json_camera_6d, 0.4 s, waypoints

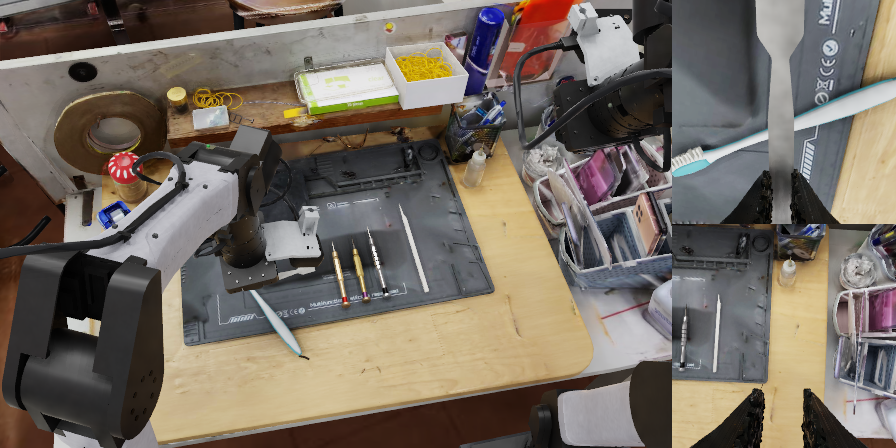R 258 -103 663, -10 8 99, 98 -18 11, 21. L -112 78 831, 4 53 85, 25 82 -52, 12. Camera 813, 0 -54 -84
{"right": {"position": [0.258, -0.103, 0.663], "rotation": [-0.189, -0.980, 0.056, 0.977, -0.182, 0.107], "gripper": 0.021}, "left": {"position": [-0.112, 0.078, 0.831], "rotation": [0.967, -0.235, 0.098, 0.251, 0.818, -0.518], "gripper": 0.012}}

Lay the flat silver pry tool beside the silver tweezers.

{"right": {"position": [0.258, -0.103, 0.663], "rotation": [-0.187, -0.981, 0.058, 0.978, -0.180, 0.107], "gripper": 0.021}, "left": {"position": [-0.033, 0.070, 0.848], "rotation": [0.654, -0.636, 0.410, 0.757, 0.533, -0.378], "gripper": 0.005}}
